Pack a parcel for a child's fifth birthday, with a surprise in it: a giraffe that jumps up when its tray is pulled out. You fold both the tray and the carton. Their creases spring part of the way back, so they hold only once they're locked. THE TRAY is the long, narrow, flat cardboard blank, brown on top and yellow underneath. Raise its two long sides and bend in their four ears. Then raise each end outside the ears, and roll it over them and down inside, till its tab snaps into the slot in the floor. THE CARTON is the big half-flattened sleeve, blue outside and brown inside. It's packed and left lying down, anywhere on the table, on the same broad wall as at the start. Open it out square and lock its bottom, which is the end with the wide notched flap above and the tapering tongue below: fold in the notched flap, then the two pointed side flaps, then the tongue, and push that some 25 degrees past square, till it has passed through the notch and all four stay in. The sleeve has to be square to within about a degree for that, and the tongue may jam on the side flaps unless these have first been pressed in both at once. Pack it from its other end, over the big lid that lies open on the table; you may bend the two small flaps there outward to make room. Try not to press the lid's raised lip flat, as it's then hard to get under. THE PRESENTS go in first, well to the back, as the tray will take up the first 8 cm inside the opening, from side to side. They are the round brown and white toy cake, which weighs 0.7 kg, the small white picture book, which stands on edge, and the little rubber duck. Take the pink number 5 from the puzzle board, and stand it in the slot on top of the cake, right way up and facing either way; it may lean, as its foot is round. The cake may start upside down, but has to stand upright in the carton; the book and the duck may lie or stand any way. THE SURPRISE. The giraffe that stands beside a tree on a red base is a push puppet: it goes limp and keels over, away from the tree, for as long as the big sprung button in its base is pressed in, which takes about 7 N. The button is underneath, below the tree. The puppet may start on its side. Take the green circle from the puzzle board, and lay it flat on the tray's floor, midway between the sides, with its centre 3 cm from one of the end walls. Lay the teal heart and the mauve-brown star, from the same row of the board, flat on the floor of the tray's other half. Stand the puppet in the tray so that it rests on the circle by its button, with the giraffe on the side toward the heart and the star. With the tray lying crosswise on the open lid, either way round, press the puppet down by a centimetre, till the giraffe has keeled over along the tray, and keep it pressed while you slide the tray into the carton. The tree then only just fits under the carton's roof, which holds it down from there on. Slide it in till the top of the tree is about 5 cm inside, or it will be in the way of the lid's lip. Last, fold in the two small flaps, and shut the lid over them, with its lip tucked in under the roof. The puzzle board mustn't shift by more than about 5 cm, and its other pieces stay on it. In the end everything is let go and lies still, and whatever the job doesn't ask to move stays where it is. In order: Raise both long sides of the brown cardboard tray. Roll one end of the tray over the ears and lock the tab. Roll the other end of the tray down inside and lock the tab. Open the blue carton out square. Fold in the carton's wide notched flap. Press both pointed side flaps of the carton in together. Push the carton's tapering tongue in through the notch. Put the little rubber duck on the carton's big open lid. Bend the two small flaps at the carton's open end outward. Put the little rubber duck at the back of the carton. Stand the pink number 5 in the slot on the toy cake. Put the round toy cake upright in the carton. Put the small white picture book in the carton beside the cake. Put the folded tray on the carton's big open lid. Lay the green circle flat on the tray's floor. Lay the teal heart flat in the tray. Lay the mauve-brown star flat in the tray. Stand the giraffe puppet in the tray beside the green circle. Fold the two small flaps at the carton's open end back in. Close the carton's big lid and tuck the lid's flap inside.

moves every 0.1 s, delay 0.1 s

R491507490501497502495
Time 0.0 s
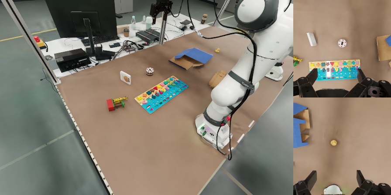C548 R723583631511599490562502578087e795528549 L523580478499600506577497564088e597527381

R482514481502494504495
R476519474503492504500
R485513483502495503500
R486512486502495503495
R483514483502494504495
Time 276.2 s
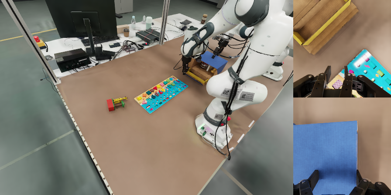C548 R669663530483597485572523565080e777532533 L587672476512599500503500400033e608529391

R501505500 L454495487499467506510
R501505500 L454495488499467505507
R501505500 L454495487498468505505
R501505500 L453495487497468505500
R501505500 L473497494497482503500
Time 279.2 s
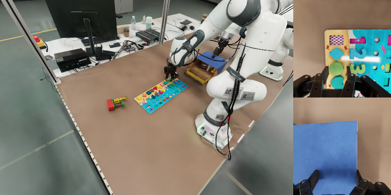C548 R669663530483597485572523565080e777532533 L558685467500600500568500427043e604534402

R501505500 L499509501
R501505500 L499507502
R501505500 L498503501500500500460
R501505500 L499501501500500500460
R501505500 L499501501500500500460
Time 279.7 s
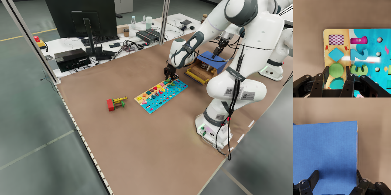C548 R669663530483597485572523565080e777532533 L558688467500600500568500427032e604535404

R501505500 L500501500499500500469
R501505500 L500501500499500500469
R501505500 L500501500499500500469
R501505500
R501505500
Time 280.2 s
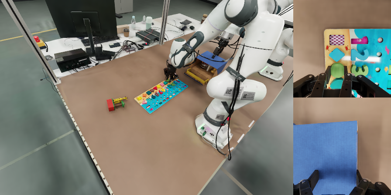C548 R669663530483597485572523565080e777532533 L558688467500600500568500427031e604535404

R501505500
R501505500
R501505500
R501505500
R501505500
R501505500
R501505500
R501505500
R501505500
R501505500
R501505500
R501505500
R501505500
R501505500
R501505500
R501505500 L499491500
R501505500 L499482500
R501505500 L509472502
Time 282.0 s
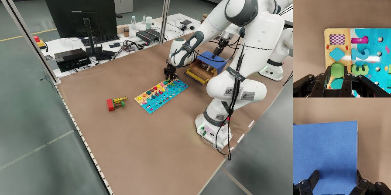C548 R669663530483597485572523565080e777532533 L558685467499600499568500427031e605534402

R501505500 L519470502
R501505500 L539480504
R501505500 L551490506
R501505500 L559495508
R501505500 L558494509
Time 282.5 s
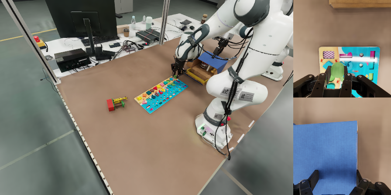C548 R669663530483597485572523565080e777532533 L578677471500600499568499426031e608529393

R501505500 L557493508
R501505500 L557493507
R501505500 L557494508501501500490
R501505500 L557493509
R501505500 L558493509
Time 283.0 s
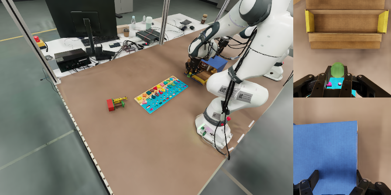C548 R669663530483597485572523565080e777532533 L605675475500600500567500426031e613528390

R501505500 L557493509
R501505500 L556493509
R501505500 L556494510
R501505500 L533496506
R501505500 L509498502
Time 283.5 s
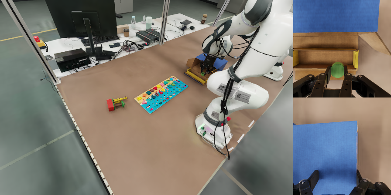C548 R669663530483597485572523565080e777532533 L634672480499600500567500426031e620529391

R501505500 L493499500
R501505500 L499497500
R501505500 L503498500
R501505500 L501498500
R501505500 L500498500
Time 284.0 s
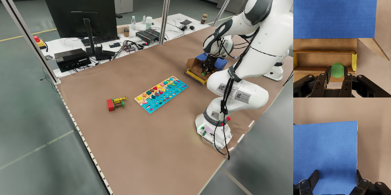C548 R669663530483597485572523565080e777532533 L634672480499600500567500426031e620529392

R501505500 L500498500
R501505500 L501498500
R501505500 L501498500
R501505500
R501505500
R501505500
R501505500
R501505500
R501505500
R501505500
R501505500 L501510499
R501505500 L503519498
R501505500 L503526499
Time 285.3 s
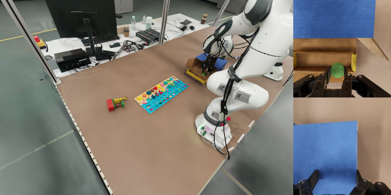C548 R669663530483597485572523565080e777532533 L634675479500600500567500426031e621530392

R501505500 L503522501
R501505500 L502512501
R501505500 L501509501
R501505500 L501509501
R501505500 L500511501
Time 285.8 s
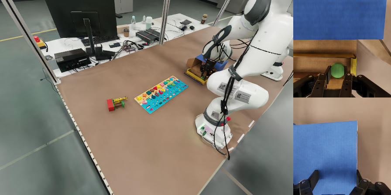C548 R669663530483597485572523565080e777532533 L635682479500600500567500426031e624532397

R501505500 L501508501
R501505500 L502505500
R501505500 L502506500
R501505500 L501506500
R501505500 L502506499
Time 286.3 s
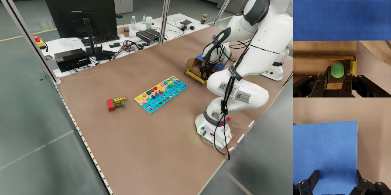C548 R669663530483597485572523565080e777532533 L636685478500600500567500426031e626534399

R501505500 L503504497
R501505500 L502503498
R501505500
R501505500
R501505500
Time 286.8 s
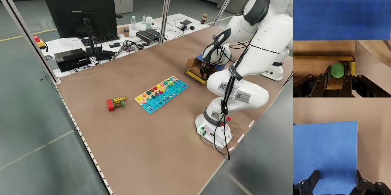C548 R669663530483597485572523565080e777532533 L637687477500600500567500426031e627534400

R501505500
R501505500
R501505500
R501505500
R501505500
R501505500
R501505500
R501505500
R501505500
R501505500
R501505500
R501505500
R501505500
R501505500
R501505500
R501505500
R501505500
R501505500
R501505500 L500500500500501500514
R501505500 L500500500500501500507
R501505500 L500500500500500500507
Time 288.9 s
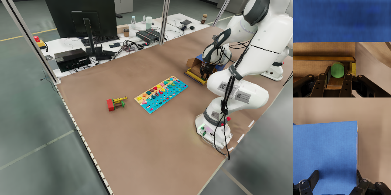C548 R669663530483597485572523565080e777532533 L637687478500600500567500426034e627534400

R501505500
R501505500
R501505500
R501505500
R501505500
R501505500
R501505500
R501505500
R501505500 L500493500
R501505500 L500487500
R501505500 L499475500
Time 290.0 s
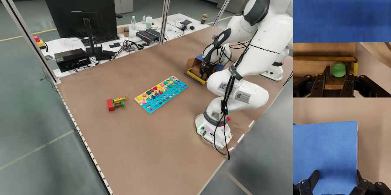C548 R669663530483597485572523565080e777532533 L637685478500600500567500426038e626534399

R501505500 L497470499
R501505500 L481475504500500500505
R501505500 L466485509500500500505
R501505500 L451494515
R501505500 L450495518
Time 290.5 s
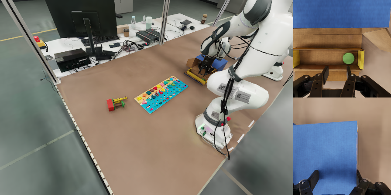C548 R669663530483597485572523565080e777532533 L624675481500600500567501426043e620530394

R501505500 L450496518
R501505500 L450497517
R501505500 L451497511
R501505500 L452496506
R501505500 L454496498
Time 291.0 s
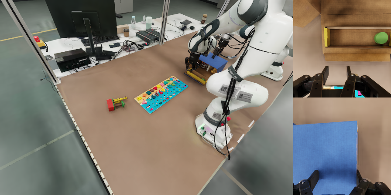C548 R669663530483597485572523565080e777532533 L597673488499600500567501426043e615531397

R501505500 L454496494
R501505500 L456497486
R501505500 L457496481
R501505500 L458495473500499499500
R501505500 L458495469
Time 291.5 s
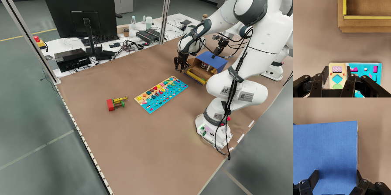C548 R669663530483597485572523565080e777532533 L574671480500600500568500427043e608530395

R501505500 L458495465
R501505500 L459496464
R501505500 L459496464
R501505500 L459496465
R501505500 L477497480
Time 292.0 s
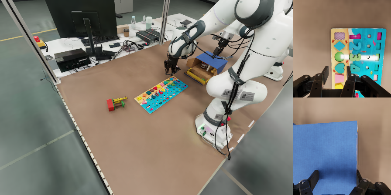C548 R669663530483597485572523565080e777532533 L552669462500600499568500427043e602528387

R501505500 L494499494
R501505500 L506501503
R501505500 L502501501
R501505500
R501505500
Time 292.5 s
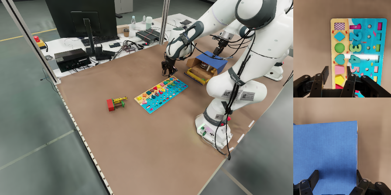C548 R669663530483597485572523565080e777532533 L550669460500600500568500427043e601528386

R501505500
R501505500
R501505500
R501505500
R501505500
R501505500
R501505500
R501505500 L501514500
R501505500 L502526500
R501505500 L501524500
R501505500 L500519502
R501505500 L500514502
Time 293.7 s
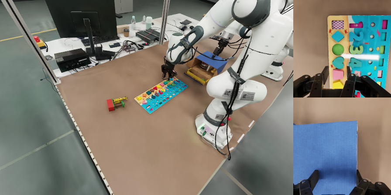C548 R669663530483597485572523565080e777532533 L551677460500600500568500427043e602530392

R501505500 L499519501
R501505500 L500515503
R501505500 L500509503
R501505500 L498508501
R501505500 L499510500
